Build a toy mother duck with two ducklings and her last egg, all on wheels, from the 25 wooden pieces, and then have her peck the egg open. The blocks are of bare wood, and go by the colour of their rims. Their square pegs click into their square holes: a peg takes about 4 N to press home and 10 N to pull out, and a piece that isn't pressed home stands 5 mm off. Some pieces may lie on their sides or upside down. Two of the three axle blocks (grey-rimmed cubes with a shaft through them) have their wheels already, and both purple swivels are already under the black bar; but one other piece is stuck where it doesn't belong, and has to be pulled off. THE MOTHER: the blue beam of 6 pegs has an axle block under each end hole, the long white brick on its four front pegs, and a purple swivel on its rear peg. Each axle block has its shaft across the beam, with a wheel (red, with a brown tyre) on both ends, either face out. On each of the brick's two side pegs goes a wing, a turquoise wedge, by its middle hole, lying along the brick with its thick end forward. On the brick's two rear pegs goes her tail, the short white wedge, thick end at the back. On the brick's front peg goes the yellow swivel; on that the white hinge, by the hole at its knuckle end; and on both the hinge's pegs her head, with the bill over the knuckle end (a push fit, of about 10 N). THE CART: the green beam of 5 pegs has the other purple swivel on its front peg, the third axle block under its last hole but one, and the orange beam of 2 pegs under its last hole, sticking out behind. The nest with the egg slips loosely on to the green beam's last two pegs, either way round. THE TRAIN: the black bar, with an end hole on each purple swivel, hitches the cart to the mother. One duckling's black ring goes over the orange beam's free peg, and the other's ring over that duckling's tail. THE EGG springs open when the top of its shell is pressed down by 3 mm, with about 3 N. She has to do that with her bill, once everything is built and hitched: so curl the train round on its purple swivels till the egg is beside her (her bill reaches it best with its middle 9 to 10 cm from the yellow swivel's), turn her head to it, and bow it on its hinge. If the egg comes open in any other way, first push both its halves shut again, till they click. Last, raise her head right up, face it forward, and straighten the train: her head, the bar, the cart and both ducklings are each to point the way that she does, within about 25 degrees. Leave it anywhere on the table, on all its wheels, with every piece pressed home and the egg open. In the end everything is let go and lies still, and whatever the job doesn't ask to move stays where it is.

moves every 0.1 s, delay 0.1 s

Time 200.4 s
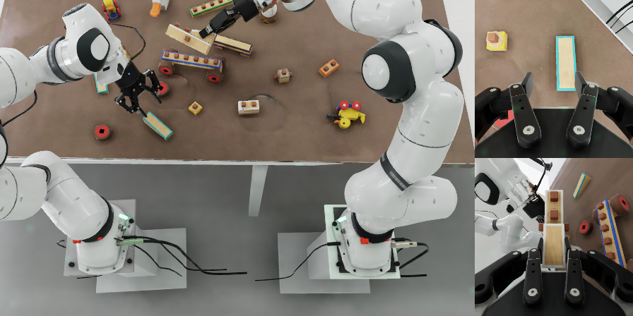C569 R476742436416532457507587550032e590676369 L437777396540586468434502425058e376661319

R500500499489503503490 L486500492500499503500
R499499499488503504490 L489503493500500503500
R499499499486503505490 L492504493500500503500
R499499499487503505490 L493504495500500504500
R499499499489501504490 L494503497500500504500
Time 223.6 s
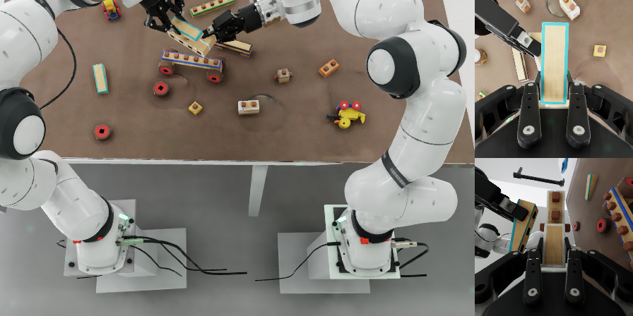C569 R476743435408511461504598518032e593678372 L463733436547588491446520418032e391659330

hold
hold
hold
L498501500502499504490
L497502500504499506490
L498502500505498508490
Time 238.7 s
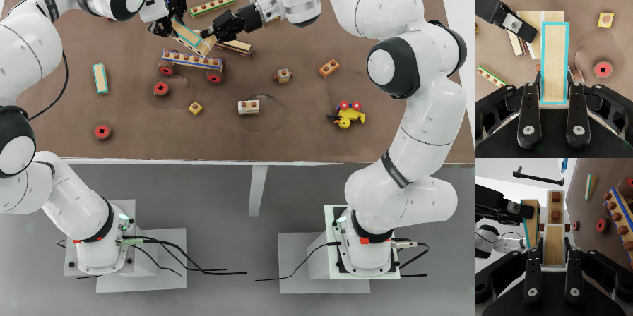C569 R476743435409512461504598519032e593678371 L461736436522597511445522419032e389659324

L504501503
L503503505
L502505505
L501505504
L500503503
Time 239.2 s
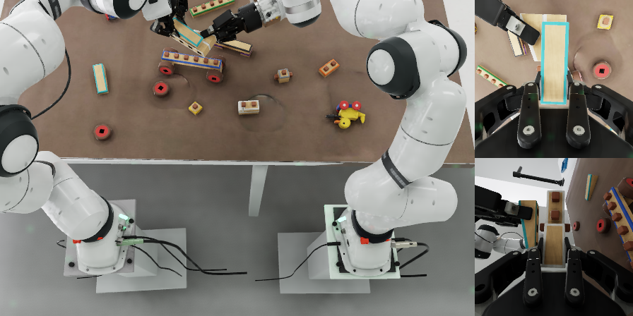C569 R476743435409512461504598519032e593678371 L462735437521597510446520419032e390659325

L500502502
hold
L499501501
L499503501
L500504501
L500504501
L500504500
L500503500
L500503500
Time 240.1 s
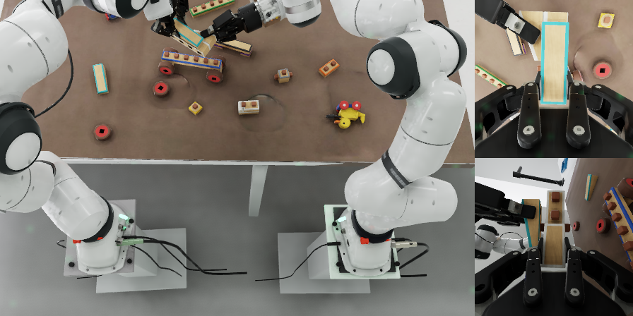C569 R476743435409512461504598519032e593678371 L462737437520598510446519418032e391659326

L501503500
L501503500
L501502500
hold
hold
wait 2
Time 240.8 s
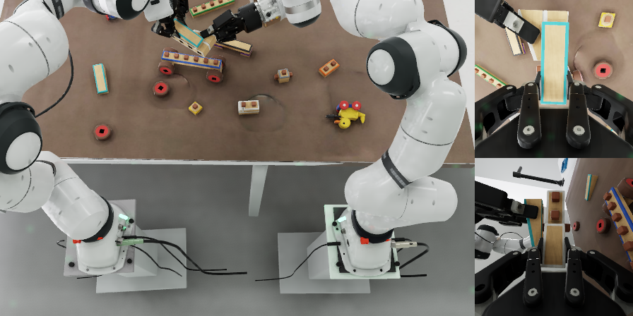C569 R476743435409512461504598519032e593678371 L462738437520597510446519418032e391659326

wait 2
R499498500 L500501500
R499496499499500501490 L500503500
R499494499 L500505500500500500490
R498492498499499502490 L499507499
R498489497 L499509499499500501490
R497487497499499503490 L498511499
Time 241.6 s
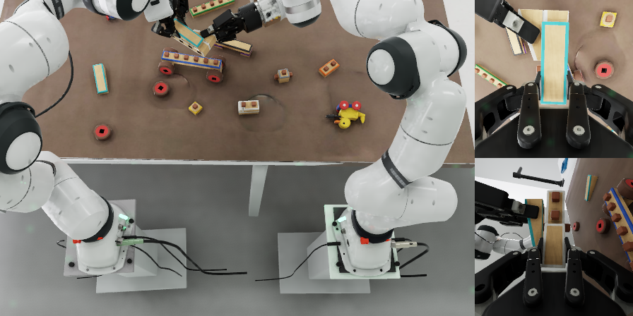C569 R476743435408512462504598519032e593678372 L462738438520597511446520418032e391659326

R497485497499499503490 L498513499
R497483496499499504490 L498514499498500502490
R496481496499499504490 L498516499498500502490
R496479496499499504490 L497518499497500503490
R497479496499499504490 L498518499498500503490
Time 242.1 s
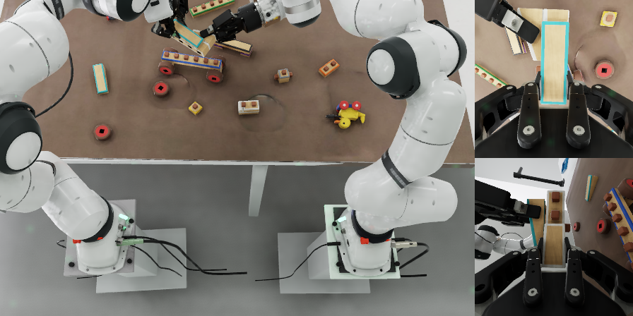C569 R476742435408511462504598519032e593678372 L461739438520597511446520418032e391659326

R497480496499499504490 L499516499498500503490
R497480496499499504490 L499516499498500503490
R497480496499499504490 L499516499498500503490
R497481496499499504490 L499516499498500503490
R497481496499498504490 L499516499497500503490
R497481496499498504490 L499516498497500503490
R497481495499498503490 L499517498497500503490
R497482495499498503490 L498518497497500503490
R497483494499498503490 L498519497497500503490
